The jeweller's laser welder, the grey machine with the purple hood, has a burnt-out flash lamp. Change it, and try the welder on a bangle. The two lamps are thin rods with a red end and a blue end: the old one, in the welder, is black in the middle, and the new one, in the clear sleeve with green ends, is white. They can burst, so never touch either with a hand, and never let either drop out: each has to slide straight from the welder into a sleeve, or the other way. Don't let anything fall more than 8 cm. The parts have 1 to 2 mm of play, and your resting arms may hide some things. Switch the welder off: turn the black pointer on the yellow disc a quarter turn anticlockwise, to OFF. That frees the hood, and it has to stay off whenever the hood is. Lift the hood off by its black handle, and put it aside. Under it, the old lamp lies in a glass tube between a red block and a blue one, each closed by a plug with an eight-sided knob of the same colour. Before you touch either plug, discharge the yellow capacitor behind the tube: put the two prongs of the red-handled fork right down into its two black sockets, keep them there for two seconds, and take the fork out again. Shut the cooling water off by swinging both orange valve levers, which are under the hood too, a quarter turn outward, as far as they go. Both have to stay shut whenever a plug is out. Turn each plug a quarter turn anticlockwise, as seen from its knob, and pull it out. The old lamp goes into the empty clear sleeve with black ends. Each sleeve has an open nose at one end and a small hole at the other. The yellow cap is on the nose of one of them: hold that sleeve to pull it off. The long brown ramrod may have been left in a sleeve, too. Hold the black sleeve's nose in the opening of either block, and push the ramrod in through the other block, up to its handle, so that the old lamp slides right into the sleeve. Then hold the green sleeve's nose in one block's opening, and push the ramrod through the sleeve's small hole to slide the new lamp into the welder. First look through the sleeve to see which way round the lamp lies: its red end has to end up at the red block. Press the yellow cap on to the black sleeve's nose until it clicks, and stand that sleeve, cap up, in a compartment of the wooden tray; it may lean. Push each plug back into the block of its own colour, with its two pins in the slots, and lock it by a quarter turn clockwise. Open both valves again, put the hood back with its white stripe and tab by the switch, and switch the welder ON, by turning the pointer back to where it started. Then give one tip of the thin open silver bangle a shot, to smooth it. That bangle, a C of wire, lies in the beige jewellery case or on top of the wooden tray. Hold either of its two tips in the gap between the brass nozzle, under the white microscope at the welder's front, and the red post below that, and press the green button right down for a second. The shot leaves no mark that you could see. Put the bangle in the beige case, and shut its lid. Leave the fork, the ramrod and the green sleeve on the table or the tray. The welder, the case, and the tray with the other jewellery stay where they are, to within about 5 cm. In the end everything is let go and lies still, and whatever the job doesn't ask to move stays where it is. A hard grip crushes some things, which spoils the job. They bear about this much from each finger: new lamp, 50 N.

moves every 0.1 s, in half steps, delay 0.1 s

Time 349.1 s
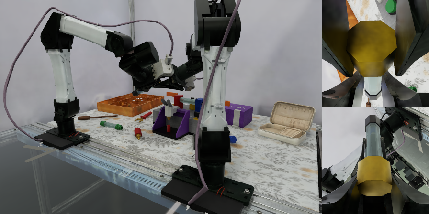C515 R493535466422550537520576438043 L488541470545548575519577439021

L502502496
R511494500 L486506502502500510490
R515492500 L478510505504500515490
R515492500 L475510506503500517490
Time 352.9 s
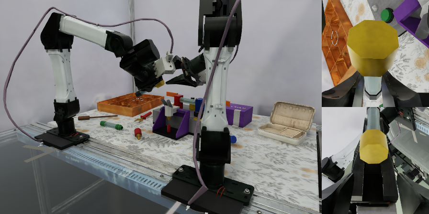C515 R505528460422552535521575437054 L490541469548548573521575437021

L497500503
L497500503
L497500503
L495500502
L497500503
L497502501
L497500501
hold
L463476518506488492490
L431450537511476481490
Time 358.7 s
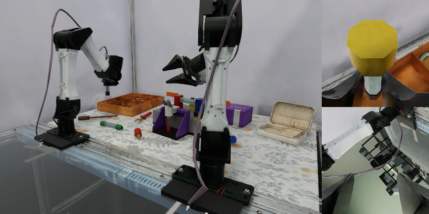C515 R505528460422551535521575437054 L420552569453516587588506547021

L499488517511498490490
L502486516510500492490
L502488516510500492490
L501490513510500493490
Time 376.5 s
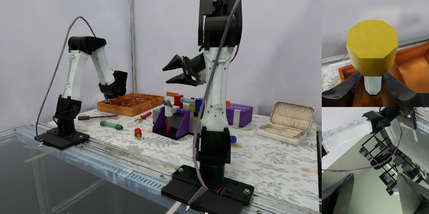C515 R505528460422551535521575437054 L419567563438508578578495563021

L500492500
L500492500
L500494500
hold
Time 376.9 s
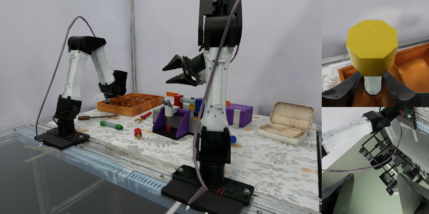C515 R505528460422551535521575437054 L419566563438508578578494563021

hold
hold
hold
hold
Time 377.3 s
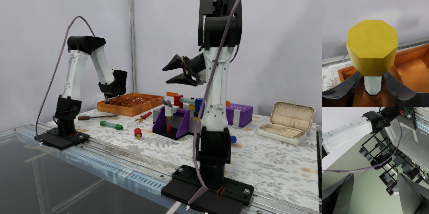C515 R505528460422551535521575437054 L419565563438508578578494562021

hold
hold
hold
hold
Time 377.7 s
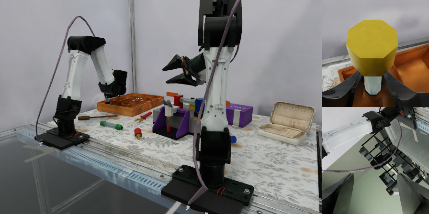C515 R505528460422551535521575437054 L419565563438508578578494562021

hold
hold
hold
hold
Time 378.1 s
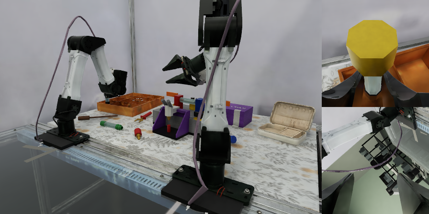C515 R505528460422551535521575437054 L419565563438508578578494562021

hold
hold
hold
hold
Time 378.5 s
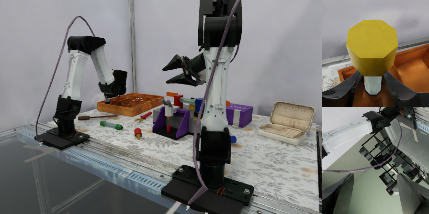C515 R505528460422551535521575437054 L419565563438508578578494562021

hold
hold
hold
hold
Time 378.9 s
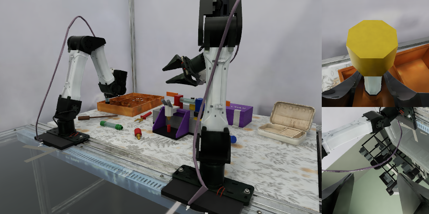C515 R505528460422551535521575437054 L419565563438508578578494562021

hold
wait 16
L500508500495500502490
L500514500492500503490
L498520499489500504490
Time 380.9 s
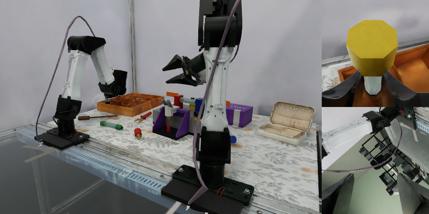C515 R505528460422551535521575437054 L419565563438508578578494563021

L498524499488502503490
L500520500490502502490
L502522501492502503490
L504522502493502501490
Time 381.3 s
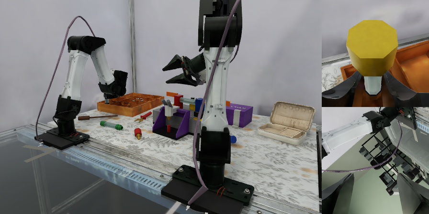C515 R505528460422551535521575437054 L419567563438510578578498563021

L503524503495502502490
L501528503
L501524503
L503518503
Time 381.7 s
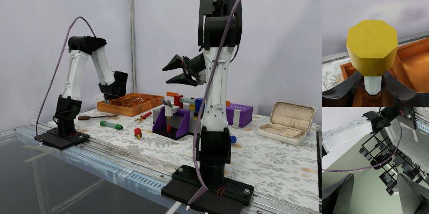C515 R505528460422551535521575437054 L419569563438510578578500562021

L503510503
L503510503
L501510503
L501510503
L501510503
L501510503
L501510503
L502510501
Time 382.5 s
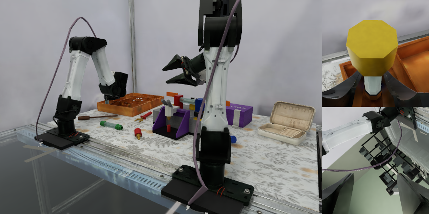C515 R505528460422551535521575437054 L419570563438511578578500562021

L502508501
L502504501
hold
hold
